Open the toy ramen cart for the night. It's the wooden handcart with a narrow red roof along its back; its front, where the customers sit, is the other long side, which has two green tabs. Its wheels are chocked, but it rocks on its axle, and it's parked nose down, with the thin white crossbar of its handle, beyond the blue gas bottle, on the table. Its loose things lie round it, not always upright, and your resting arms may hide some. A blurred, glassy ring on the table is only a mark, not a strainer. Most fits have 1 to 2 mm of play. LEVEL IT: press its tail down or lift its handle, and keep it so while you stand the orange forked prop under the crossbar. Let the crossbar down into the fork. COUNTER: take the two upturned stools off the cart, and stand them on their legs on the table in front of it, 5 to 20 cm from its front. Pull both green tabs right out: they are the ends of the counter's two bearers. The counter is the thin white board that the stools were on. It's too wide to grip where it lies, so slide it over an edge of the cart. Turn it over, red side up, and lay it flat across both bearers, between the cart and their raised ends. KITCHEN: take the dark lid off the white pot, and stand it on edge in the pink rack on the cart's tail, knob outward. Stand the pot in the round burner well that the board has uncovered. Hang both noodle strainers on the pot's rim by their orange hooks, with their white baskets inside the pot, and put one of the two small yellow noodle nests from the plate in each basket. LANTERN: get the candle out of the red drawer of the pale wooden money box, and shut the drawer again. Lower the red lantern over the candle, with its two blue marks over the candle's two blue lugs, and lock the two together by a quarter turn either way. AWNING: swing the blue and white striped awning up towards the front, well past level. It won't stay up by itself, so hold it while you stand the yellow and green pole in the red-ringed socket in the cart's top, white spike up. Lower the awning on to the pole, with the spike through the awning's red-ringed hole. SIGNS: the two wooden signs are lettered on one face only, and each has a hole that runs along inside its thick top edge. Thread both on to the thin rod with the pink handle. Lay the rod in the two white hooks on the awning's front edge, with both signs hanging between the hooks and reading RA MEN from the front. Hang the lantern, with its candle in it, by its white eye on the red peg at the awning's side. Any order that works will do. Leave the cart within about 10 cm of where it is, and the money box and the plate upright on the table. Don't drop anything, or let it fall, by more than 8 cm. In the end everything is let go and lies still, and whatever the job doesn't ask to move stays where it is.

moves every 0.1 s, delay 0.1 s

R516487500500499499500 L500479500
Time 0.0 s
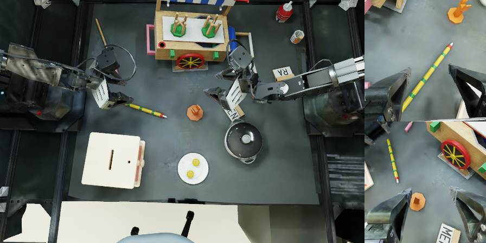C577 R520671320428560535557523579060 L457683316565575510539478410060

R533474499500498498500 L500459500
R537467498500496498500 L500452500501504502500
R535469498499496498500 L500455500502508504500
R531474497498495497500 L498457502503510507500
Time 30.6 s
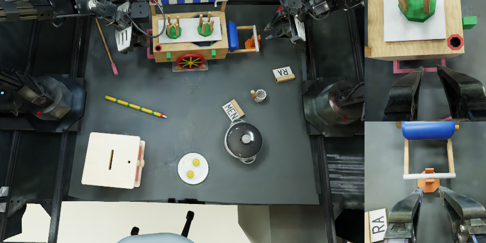C577 R571687371429571496494499600025 L470681359557582504504502400033

L490463496506521502522
L488464497507521503505
L490466495507521504500
L492468493507522504500
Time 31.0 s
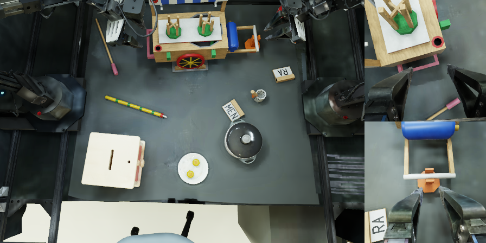C577 R571687371429571496494499600025 L467668358554584496478509403055

L493472492507522504500
L494474491507521504500
L497476490507521504500
L499478489507522504500
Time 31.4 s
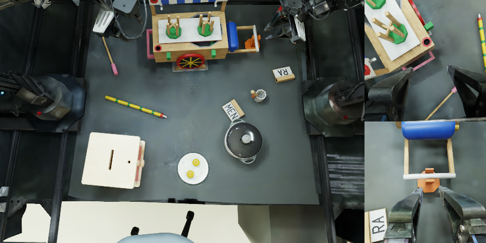C577 R571687371429571496494499600025 L465658355549587490454516413055

L501480489507522504500
L502482489507522505500
L504485490507522505500
L506488490507522506500
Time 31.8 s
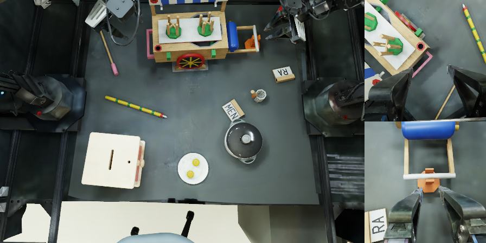C577 R571687371429571496494499600025 L465650352541590486432520430055

L508491491507521506500
L509493492507521507500
L512495495507521507500
L513497496507521507500
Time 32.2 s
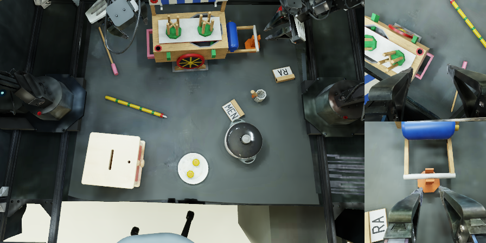C577 R571687371429571496494499600025 L468647350533593485417521449055

L515499499507520508500
L517500501507520508500
L520502505508521508500
L522503509508520508500
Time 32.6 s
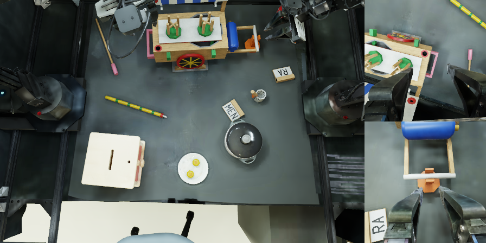C577 R571687371429571496494499600025 L474645350521597488405517473055

L526505515508520509500
L528505519508520510500
L526506522507516509500
L522505520506512506500
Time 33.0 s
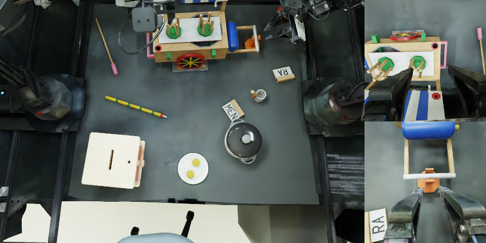C577 R571687371429571496494499600025 L485646356508600495400508500055

L517505517504509504500
L513504514503507504500
L510503511503506504500
L508503509503505503500
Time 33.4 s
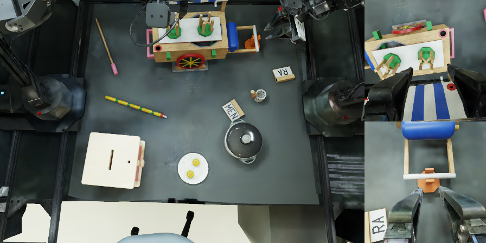C577 R571687371429571496494499600025 L491648362503600499400504509055

L505505505501504502500
L501506503
L500509502
L499509502
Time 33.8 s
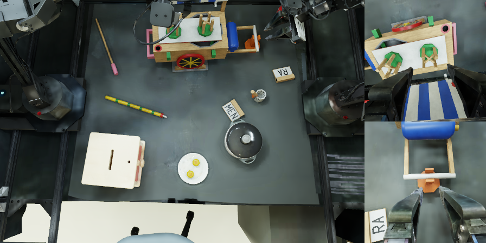C577 R571687371429571496494499600025 L492648363503600500401503511055

L498512501500500502500
L496510500
L496507500
L496506500
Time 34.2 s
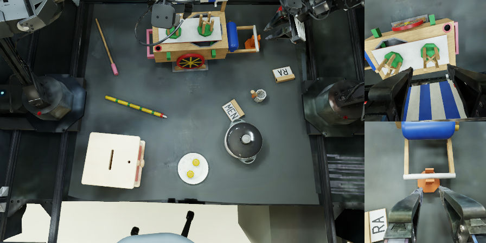C577 R571687371429571496494499600025 L493650363503600501401503511055

L497505500
L496505500
L496504500
L497503500
L498502500
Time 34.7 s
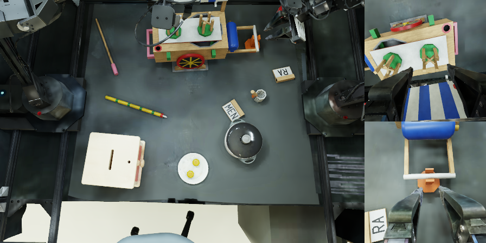C577 R571687371429571496494499600025 L493651363502600500401502511055

hold
hold
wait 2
L500509500
L499516501501501500500
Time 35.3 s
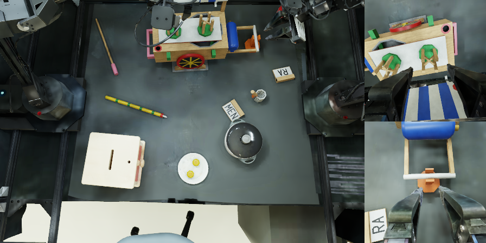C577 R571687371429571496494499600025 L492652363501600500401501511055

L499516501
L499513501
L500510501
L500508500
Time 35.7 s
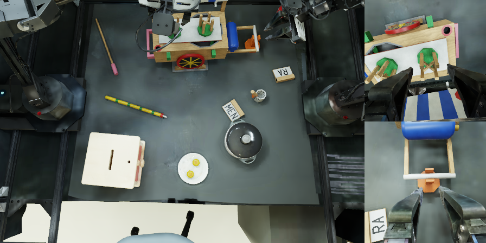C577 R571687371429571496494499600025 L492658363501600501401501512055

L500507500
L500506500
L501506500
L501506500
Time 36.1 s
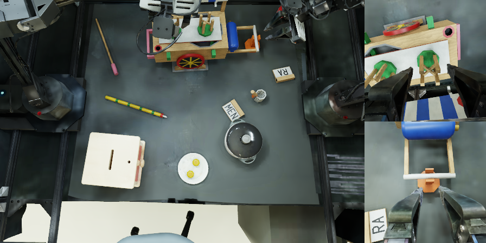C577 R571687371429571496494499600025 L492661363501600501401501512055

L500505500
L501503500
hold
hold
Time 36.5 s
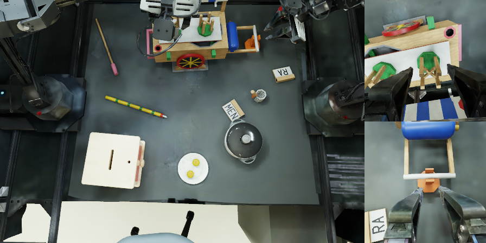C577 R571687371429571496494499600025 L492662363501600501401501512055

hold
hold
L500500501500501500468
L500500500500501500468
L500500500500500500480
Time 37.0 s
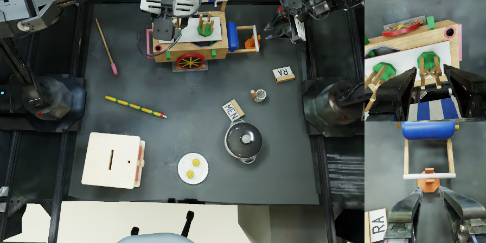C577 R571687371429571496494499600025 L492663363501600501401501513033

L500499500500500500490
L500499500500500500490
L500499500500500500490
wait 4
R496487493492501499535 L500485500
R491474485485501498535 L500470500
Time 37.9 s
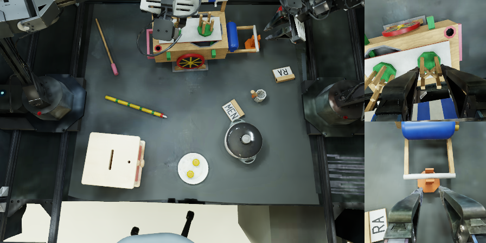C577 R571686370430571495496503600038 L491662363500600501401500513033

R487466481481500498521 L509474492508500498490
R485465479481498498500 L517484483516500495490
R485466480481498499500 L523490473521502494490
R485467480481498499500 L523492469522503494490
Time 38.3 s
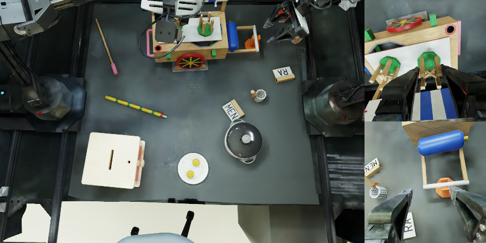C577 R567676365430569480498526597059 L494657361502599512401500512033

R485469480480499499500 L521494472522502494490
R485470480480499499500 L520494475522501494490
R485472481481499499500 L520493476522501494490
R484474481480499500500 L520494476523502494490
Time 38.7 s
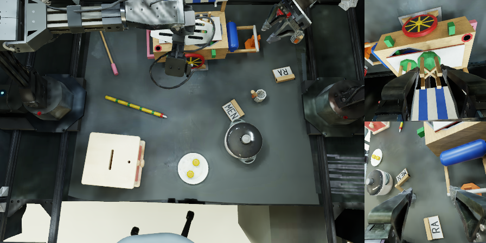C577 R562666358431563463500550586059 L502655350508592537401503514033

R484477480480499500500 L521496475523502495490
R484478481479499500500 L521499475523502496490
R484480480479500500500 L521498475522501496490
R484481481479500500500 L522497475523501496490
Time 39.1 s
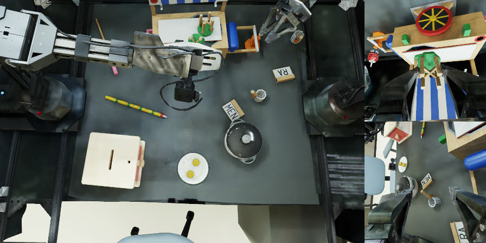C577 R557657350431550447501574567059 L510655339514577563402504517033

R483484481479500499500 L524494475523501495490
R483485481479500500500 L524492474523502494490
R483487480479500500500 L524491474523502493490
R484489480479500500500 L524491474523502493490
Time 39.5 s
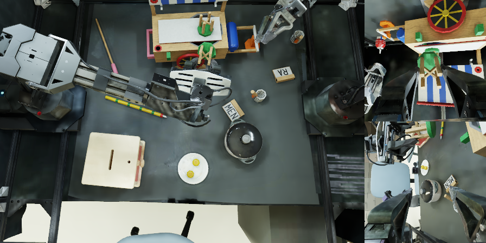C577 R552652343431535437504589546059 L517655330518556581402504520033

R485492478478500500500 L523491474523501493490
R485494478478500499500 L523490473523501493490
R485495478478500499500 L523489472522501493490
R485497478478500500500 L523489473522501493490
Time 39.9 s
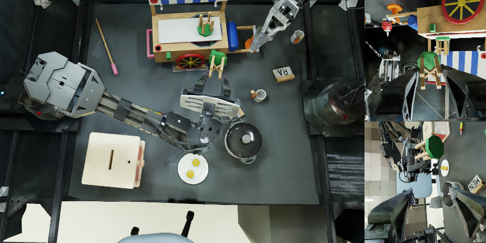C577 R546650337431518430505598521059 L524654320522532592403503522033

R491498485485500500500 L515490482515501494490
R492500487487500500500 L513489484513501494490
R492501488487500500500 L513487484513501493490
R492502486487500499500 L513488484513501494490
